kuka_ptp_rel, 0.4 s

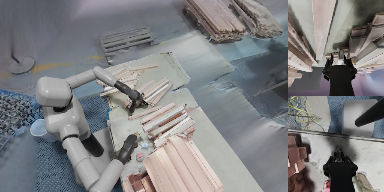R joints 108 74 -132 -113 -16 -53 66, 247 -339 17, -23 0 -97, 0 100 0, 19. L joints -94 0 120 -56 12 -9 -61, 591 20 47, 43 12 -89, -28 96 0, 41. Camera 247 -653 1238, 25 51 -82, 89 -45 -1

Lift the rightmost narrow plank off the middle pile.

R: PTP_REL {A1 0.05, A2 0.65, A3 0.25, A4 -0.44, A5 -0.93, A6 -0.37, A7 -0.39}
R: GRIP(49.2)
L: GRIP(0.0)
